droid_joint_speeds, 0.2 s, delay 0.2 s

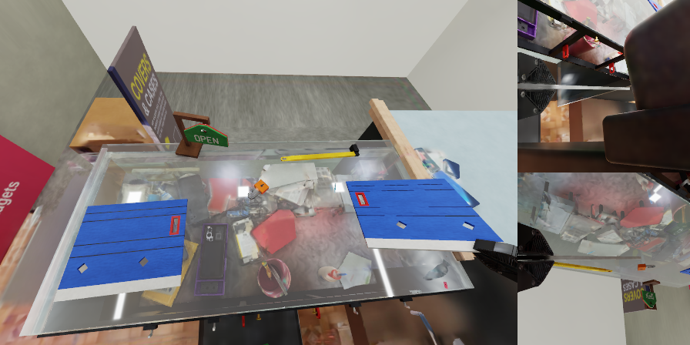R joints -37 -130 98 -114 43 -31 -57, 180 -429 309, 72 57 -40, 36 19 91, 5. L joints 147 65 46 -135 -32 -27 23, -64 162 216, 24 -79 -56, -96 -11 -25, 5. Camera 164 26 656, 50 -10 -86, -8 -99 7

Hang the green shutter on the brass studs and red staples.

[0.00, 0.00, 0.00, 0.00, 0.00, 0.00, 0.00, 1.00, -0.08, 0.18, 0.11, -0.20, 0.33, 0.26, -0.32, 1.00]
